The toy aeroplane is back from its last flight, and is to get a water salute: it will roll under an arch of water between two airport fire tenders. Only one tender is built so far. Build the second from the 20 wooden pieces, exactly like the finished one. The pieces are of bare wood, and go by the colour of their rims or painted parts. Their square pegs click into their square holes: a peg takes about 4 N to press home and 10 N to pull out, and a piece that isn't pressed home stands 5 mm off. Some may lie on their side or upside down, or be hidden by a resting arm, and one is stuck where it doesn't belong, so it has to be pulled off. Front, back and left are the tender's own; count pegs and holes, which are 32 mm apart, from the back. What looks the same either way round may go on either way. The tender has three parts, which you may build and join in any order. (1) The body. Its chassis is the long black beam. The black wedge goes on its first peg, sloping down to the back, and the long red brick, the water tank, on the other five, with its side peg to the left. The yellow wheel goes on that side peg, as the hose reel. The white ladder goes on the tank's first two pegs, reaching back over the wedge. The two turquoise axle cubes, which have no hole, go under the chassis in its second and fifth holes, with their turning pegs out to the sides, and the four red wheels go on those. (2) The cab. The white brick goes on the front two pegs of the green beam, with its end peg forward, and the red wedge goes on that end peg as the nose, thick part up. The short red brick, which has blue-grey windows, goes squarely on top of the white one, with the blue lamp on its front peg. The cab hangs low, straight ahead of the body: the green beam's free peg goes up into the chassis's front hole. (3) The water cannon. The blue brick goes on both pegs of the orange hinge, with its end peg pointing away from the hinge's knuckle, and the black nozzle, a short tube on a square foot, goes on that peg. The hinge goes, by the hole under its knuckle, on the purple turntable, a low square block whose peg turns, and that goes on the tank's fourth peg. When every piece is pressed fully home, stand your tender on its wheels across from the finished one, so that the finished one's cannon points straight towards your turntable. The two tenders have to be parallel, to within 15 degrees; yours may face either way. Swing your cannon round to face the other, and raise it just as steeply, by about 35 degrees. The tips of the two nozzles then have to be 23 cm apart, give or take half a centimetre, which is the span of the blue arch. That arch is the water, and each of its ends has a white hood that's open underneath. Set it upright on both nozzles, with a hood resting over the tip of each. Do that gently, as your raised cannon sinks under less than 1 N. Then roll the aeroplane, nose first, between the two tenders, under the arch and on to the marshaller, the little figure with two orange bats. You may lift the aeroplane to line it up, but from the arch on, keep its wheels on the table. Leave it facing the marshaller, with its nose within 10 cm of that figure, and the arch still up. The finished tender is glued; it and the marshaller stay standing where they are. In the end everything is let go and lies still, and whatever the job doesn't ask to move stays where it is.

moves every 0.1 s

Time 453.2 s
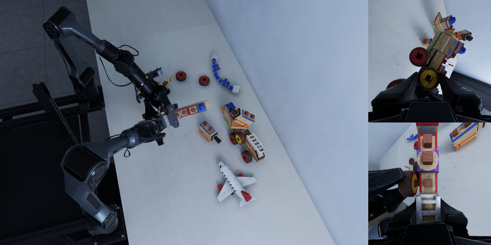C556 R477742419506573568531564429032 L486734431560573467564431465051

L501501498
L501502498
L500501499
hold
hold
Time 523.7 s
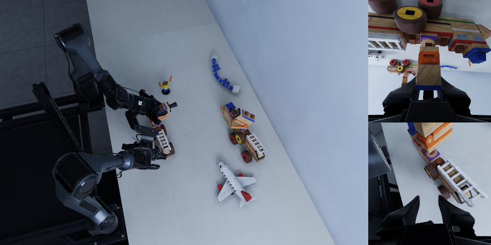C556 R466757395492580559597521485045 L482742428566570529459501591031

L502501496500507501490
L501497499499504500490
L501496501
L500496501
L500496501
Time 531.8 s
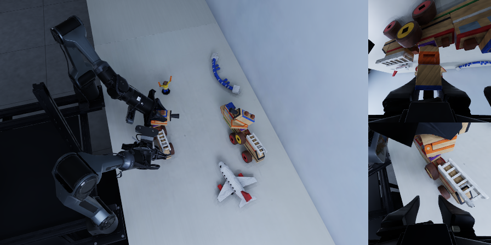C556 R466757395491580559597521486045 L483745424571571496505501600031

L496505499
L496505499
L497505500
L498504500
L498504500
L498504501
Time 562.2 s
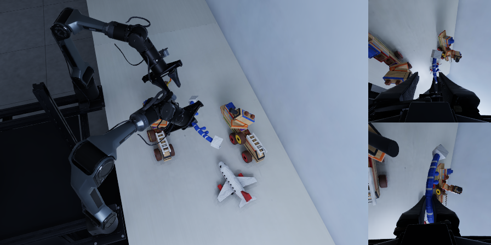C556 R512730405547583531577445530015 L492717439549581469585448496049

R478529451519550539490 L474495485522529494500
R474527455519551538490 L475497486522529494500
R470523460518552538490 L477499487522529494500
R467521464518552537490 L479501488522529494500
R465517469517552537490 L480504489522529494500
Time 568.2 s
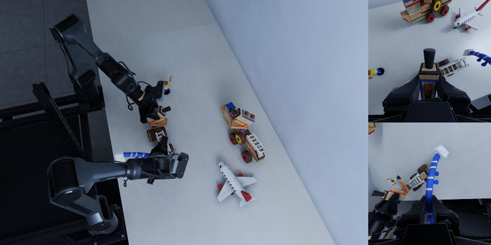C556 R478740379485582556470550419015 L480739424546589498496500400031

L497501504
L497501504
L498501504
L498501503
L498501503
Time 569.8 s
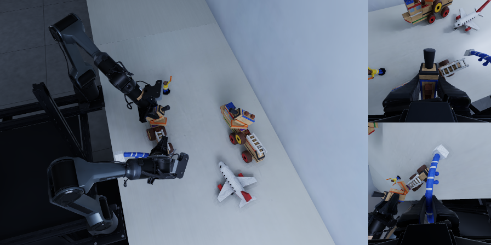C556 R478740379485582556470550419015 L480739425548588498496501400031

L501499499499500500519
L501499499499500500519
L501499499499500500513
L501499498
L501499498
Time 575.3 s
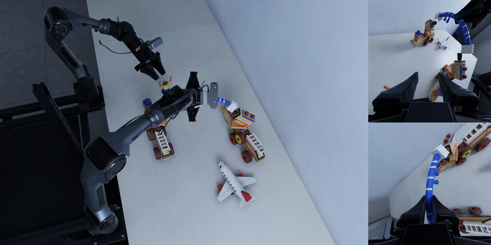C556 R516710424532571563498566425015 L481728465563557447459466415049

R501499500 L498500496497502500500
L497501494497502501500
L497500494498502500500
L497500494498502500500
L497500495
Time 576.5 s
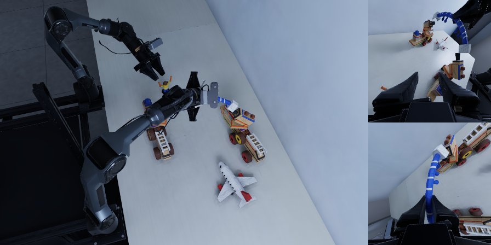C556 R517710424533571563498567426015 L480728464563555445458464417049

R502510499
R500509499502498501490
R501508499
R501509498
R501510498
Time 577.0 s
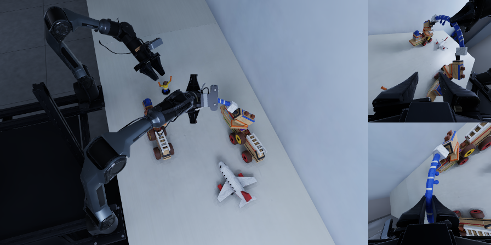C556 R516713425531570565500568427015 L480728464563555445458464417049

R501507498
R501504498
R501502498
R501502498
R500503498
R500503497
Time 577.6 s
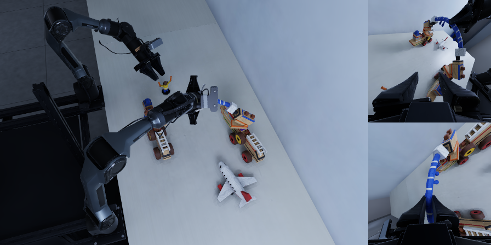C556 R517714425531569565500568427015 L480728464563555445458464417049

R500502498
hold
hold
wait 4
R500502500501501500490
R501505500503501500490
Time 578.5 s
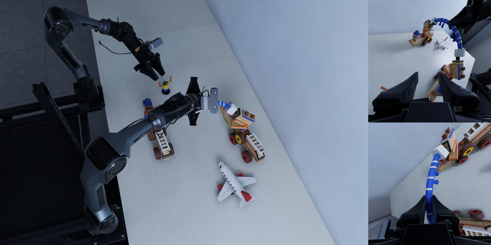C556 R517716424531570565499568427015 L480728464563555445458464417049

R500504500
R500503500
R500502500
hold
hold
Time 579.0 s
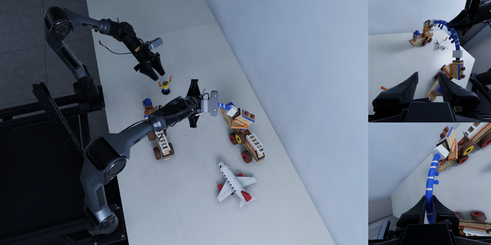C556 R517718424531568566498570429015 L480728464563555445458464417049

hold
hold
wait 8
R499500500500500500520
R499500501500500500520
R500500500500500500514
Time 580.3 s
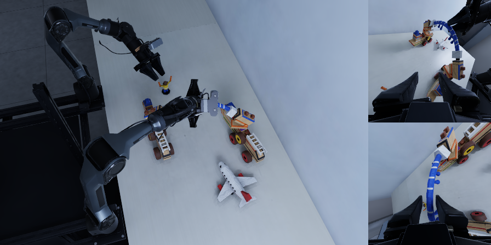C556 R517717424532568566499570429033 L480728464563555445458464417049

hold
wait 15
R498497496
R496494491
R493487484
R490479478
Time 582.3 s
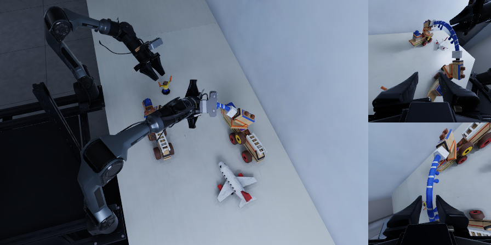C556 R516715422532567566499571429034 L480728464563555445458464417049

R500483466496499499500
R511490456492497497500
R529506448488495495522
R540516445486494493522
R546522441485492492511
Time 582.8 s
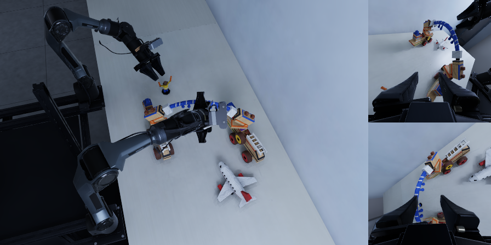C556 R525714403535572560506562422055 L480728464563555445458464417049

R548529439484490493500
R545532434485489495500
R541532431486488495500
R535530429487488496500
R531530427488487496500
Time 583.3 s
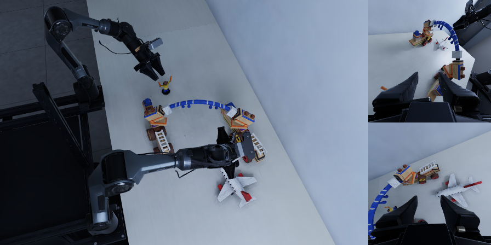C556 R544727374534580549522544413055 L480728464563555445458464417049

R525530425490487497500
R521530424491486497500
R518534430493486497500
R515539437494487497500
R512536468497490498500
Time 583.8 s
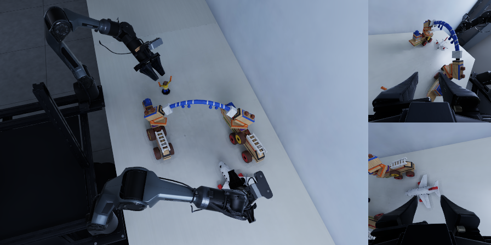C556 R554741344531584545538532413055 L480728464563555445458464417049

R509532496499494500500
R508523512501497500500
R508518515
R506514512
R504512508
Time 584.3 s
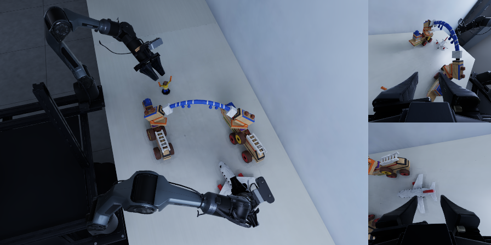C556 R557750345530584546542532415055 L480728464563555445458464417049

R501509505
R500505504
R499503503
R498503503
R499503503
R499503503
R499503502
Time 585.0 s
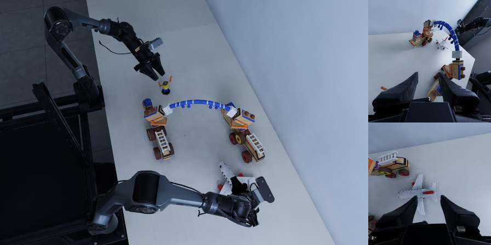C556 R557751346530584546542532415055 L480728464563555445458464417049

R499502501
hold
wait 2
R502508505
R505515510
R507518512
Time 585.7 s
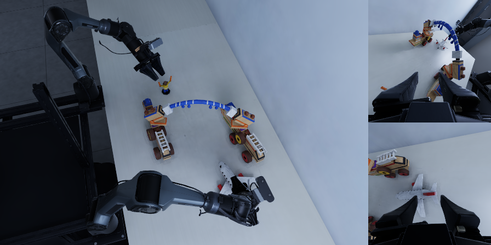C556 R558754348529584547542533415055 L480728464563555445458464417049

R508518512
R507513508
R506507504
R503502504
R501499505
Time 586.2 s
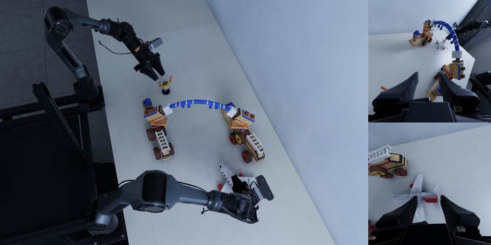C556 R559760351528584547541533415055 L480728464563555445458464417049

R498498509
R495498511
R493496515
R492493519
R491492521
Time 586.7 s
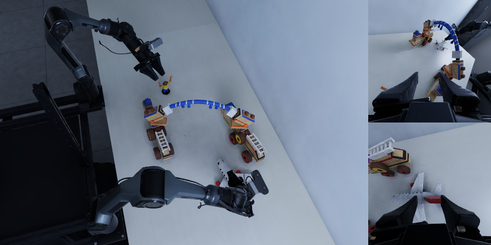C556 R555761357527584546543533416055 L480728464563555445458464417049

R491492522
R491492521
R491492521
R491492521
R491492521
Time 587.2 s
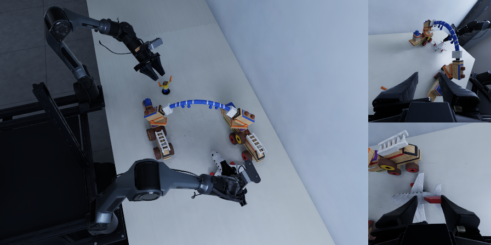C556 R551761365527584546543532416055 L480728464563555445458464417049

R491493521
R491493521501502499500
R491493521
R491493521
R491492521
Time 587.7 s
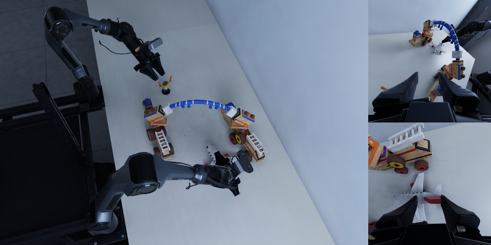C556 R546761374527585546543533416055 L480728464563555445458464417049

R491492521
R491492521
R491493521
R491493520
R491493520
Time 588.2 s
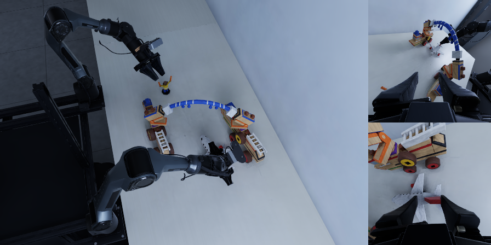C556 R540761385527584547541534415055 L480728464563555445458464417049

R491493519
R491493519
R491494520
R491493520
R491493520
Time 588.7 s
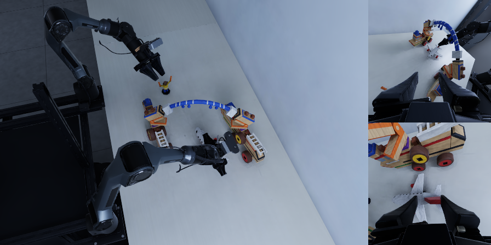C556 R536761393527584546541533415055 L480728464563555445458464417049

R491493520501501498500
R491493520
R491493519
R491493520
R491493520
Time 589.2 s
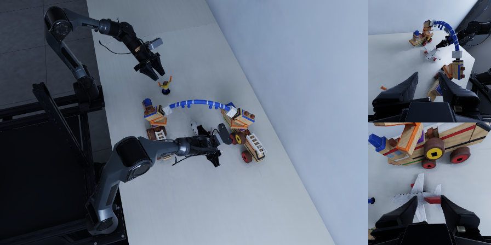C556 R530761402527584547541534415055 L480728464563555445458464417049

R491493520
R492493521
R496492514
R501492507
R505492502
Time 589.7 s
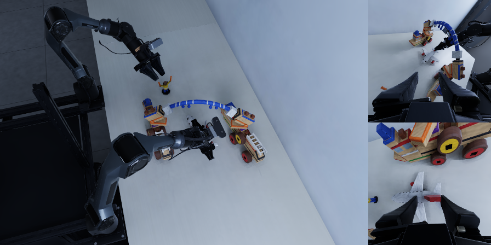C556 R525761409526585546541534415055 L480728464563555445458464417049

R507492501501501497500
R507492501501501497500
R507492500
R506493500
R504494500
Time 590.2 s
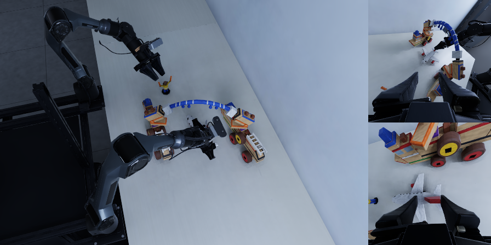C556 R526761409528584546541533415055 L480728464563555445458464417049

R503495500
R502497500
hold
hold
hold
R498497497 L507501497501504501500
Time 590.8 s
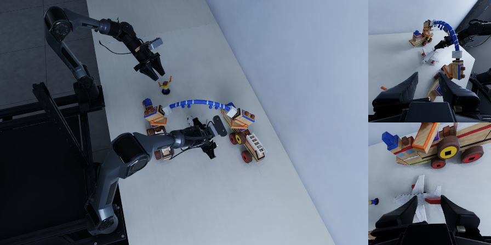C556 R527759409529584547541533415055 L480729464562555445458464417049

R495495495500500501500 L514501495503508502500
R492488491 L526504489505515504500
R489485487 L533507484508521505500
R486484484498500503500 L537514480509524506500
R484484483498499504500 L537518478511525507500
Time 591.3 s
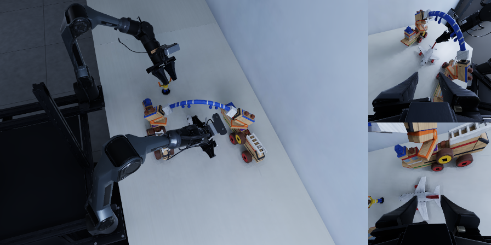C556 R526751406531582548541534415055 L493733459545563437442467426049

R486484480498500503500 L536524476512525507500
R488484477497500501500 L535528474513524507500
R492488478497501500500 L532534472513523507500
R494492480497501500500 L531538471514522506500
R495500486497500501500 L528543469515521505500
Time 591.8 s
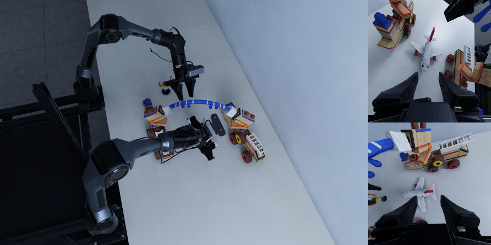C556 R525743399534582547541532414055 L507746449519576437424471441049

R494505492497499502500 L526547468515520505500
R493508496498499503500 L518541472512514503500
R493508497498499503500 L510533477508509501500
R493508497498499503500 L505519486504504500500
R494507498499499503500 L506510492502501498500
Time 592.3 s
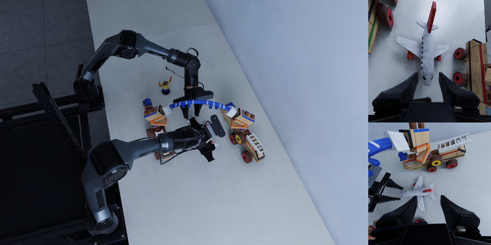C556 R525742397535582546541531414055 L512764437502584445416471454049

R495506498499499503500 L507502497502500497500
R496504499 L506498499502500497500
R498502500 L505497499501500497500
L505496499
L505497499
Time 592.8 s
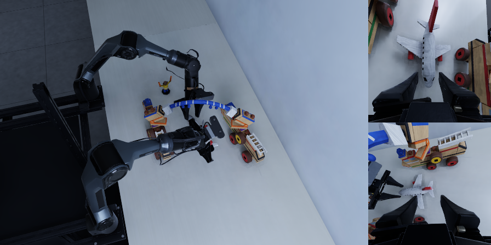C556 R524744397533583545541530414055 L513765437502584446416472453049

L504497499
L504496499
L503497499
L502497500
hold
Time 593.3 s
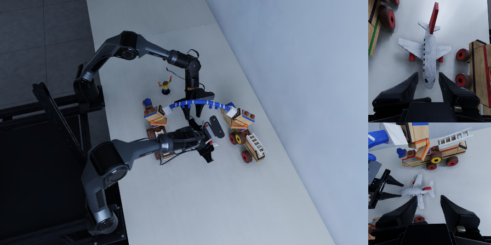C556 R523744397533583545541530414055 L514765437504584446416474453049

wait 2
L502504495
L503510490501500499500
L503515487
L501520487
L500519490
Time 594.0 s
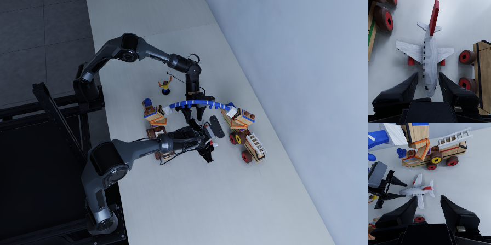C556 R523744397533583545541530414055 L515768433505585448415477453049

L499515493
L498510496
L498507497
L497506498
L497506498
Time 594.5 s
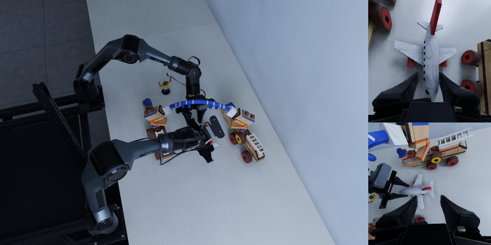C556 R523744397532583545541530414055 L516770432506586449415478453049

L497506497498500502474
L497506498498500502474
L497505498499500501486
L497505499499500502488
L497505500500500502488
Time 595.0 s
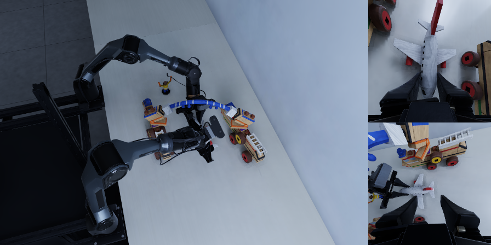C556 R523744397532583545541530414055 L516770432506585447415477453037

L496504500500500502488
L497504501
L497504501
L497504500
L497504500
L497503501
L497503501
L497503500
L497503500
L498503500
L498502500
L498502500
L498502500
L498502500
L498502500
L498502500
L498502500
L498502500
L498502500
L498502500
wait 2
L498504506500501501490
L497506512500501503490
L493506519500502503490
L489507524500503502490
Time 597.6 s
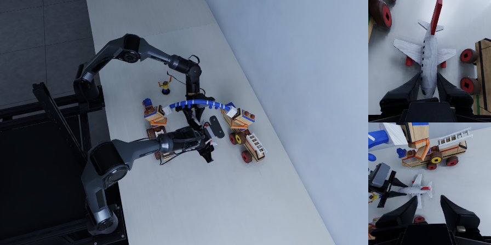C556 R523744397532583545541530414055 L515770435504584446415475454037

L486507529
L484506533
L482506535
L480507535502499500490
L479506534502497500490
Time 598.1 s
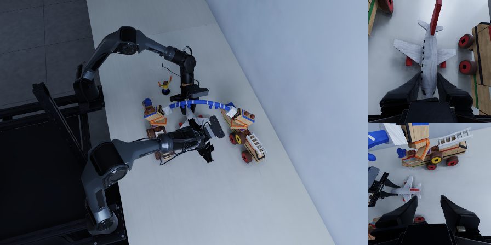C556 R523744397532583545541530414055 L508770448504584445414475455036

L478507533502495500490
L477507531502493501490
L475507529502492501490
L482506519502494501490
L489506510502497501490
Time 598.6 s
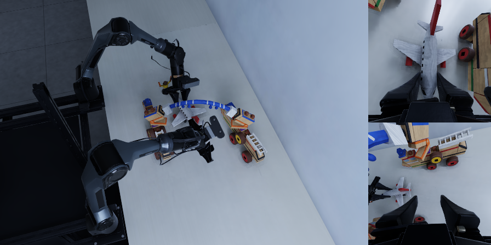C556 R523744397532583545541530414055 L501770458510583446419475447036

L495506504
L497506502
L496506502
L496506502
L497506502
L497506502
L497506502
L497506502
L497506502
L497506502
L496506502
L497506502
L497506502
L497506502
L497505502
L497506502
L497506502
L501500502501500499490
L506493502500500497490
L506494502500500497515
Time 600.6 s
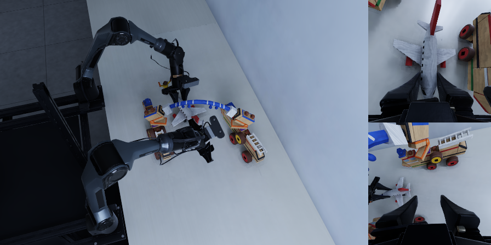C556 R523744397532583545541530414055 L501770458510583446419475447036

L505495502501500498515
L505495502501500497510
L513487504502499494500
L516483505502499492500
L517483505502499492500
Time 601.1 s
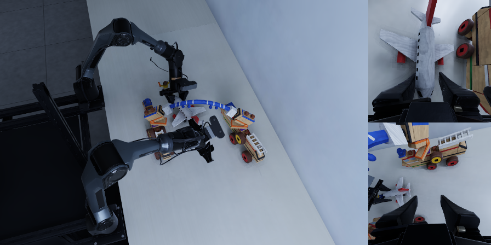C556 R523744397532583545541530414055 L497773458505583444420470448049

L516484505502499492500
L514486504502499493500
L509487506502499495500
L505488508
L501484512
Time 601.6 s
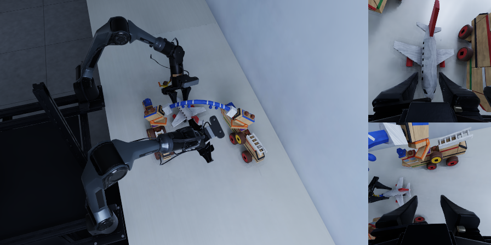C556 R523744397532583545541530414055 L501768459510584446418476447049

L498480515
L495476518
L494475519
L494474518501497501500
L494474516503496499500
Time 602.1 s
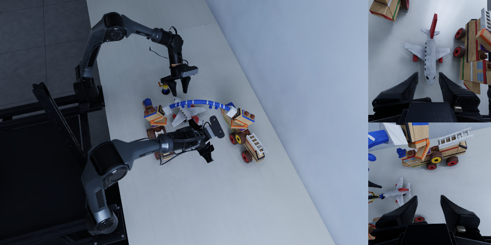C556 R523744397532583545541530414055 L500759465512584447418478447049

L496478511503495498500
L496484508503495498500
L495493504502496500500
L495501503501497501500
L496504503
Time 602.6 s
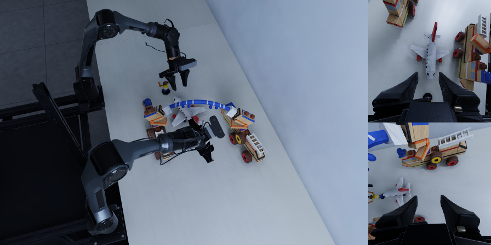C556 R523744397532583545541530414055 L500752467518585451420483443049

L497505502
L497504502
L497504502
L498503502
L499502502
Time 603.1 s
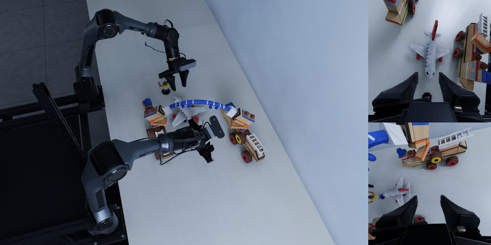C556 R523744397532583545541530414055 L499753468517585451421483442049

hold
hold
hold
hold
hold
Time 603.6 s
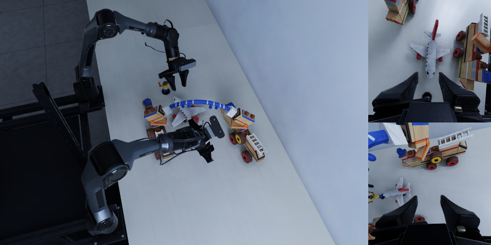C556 R523744397532583545541530414055 L499753468517585451421482441049

hold
hold
hold
hold
hold
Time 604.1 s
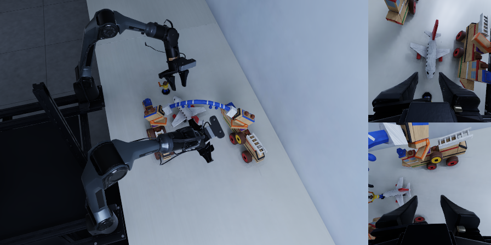C556 R523744397532583545541530414055 L499753468517585451421482441049

hold
hold
hold
hold
